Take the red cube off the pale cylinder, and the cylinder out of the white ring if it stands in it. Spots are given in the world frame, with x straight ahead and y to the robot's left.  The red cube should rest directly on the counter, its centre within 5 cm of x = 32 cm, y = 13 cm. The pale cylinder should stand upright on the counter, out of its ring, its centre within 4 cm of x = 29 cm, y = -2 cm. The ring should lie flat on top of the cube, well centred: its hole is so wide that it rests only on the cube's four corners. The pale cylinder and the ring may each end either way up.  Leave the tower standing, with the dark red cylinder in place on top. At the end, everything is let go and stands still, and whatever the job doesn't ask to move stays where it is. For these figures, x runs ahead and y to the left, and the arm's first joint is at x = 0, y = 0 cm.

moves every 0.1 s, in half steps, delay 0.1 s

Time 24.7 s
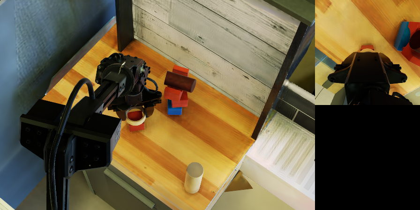C563 R491713353500600502401500486039

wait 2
R500504498
R500508500
R500508500
R500508500
R500504500
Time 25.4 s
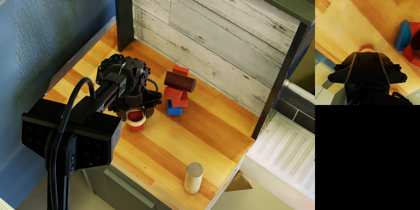C563 R491714353500600502401500486039

hold
R500502500498502500514
R500500500500502500513
R500500500500500500508
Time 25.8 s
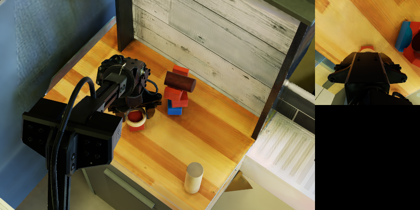C563 R491715353500600501401500487051

hold
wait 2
R498488500500500500505
R500478500500500500505
R500460502
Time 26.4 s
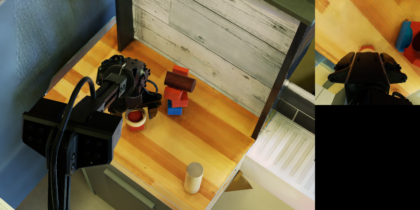C563 R491715353499600500401499487055

R500448502
R498430500
R497426492
R496436490
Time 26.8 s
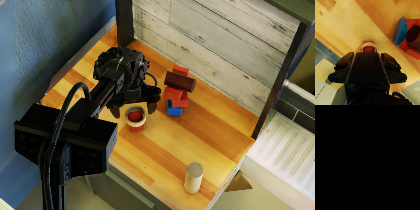C563 R490703352499600500401499486055

R496450490
R497472492
R499486496
R499494496
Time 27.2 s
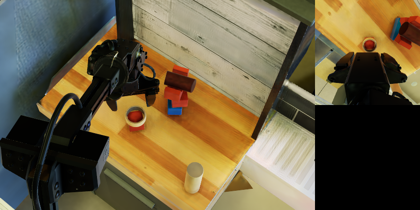C563 R490698351499600502401500486055

R499496494
R500496498
hold
hold
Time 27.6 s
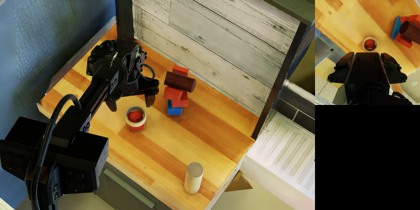C563 R490698351499600502401500486055

hold
hold
hold
hold
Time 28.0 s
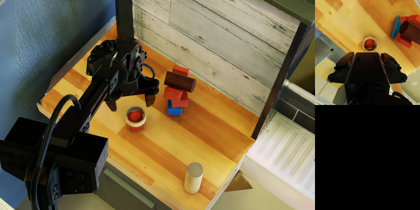C563 R490698351499600502401500487055

hold
hold
hold
hold
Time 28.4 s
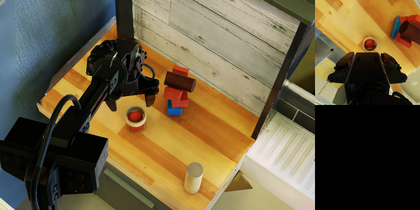C563 R490698351499600502401500487055

hold
hold
hold
hold
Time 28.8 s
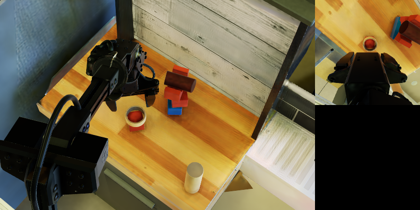C563 R490698351499600502401500487055

done
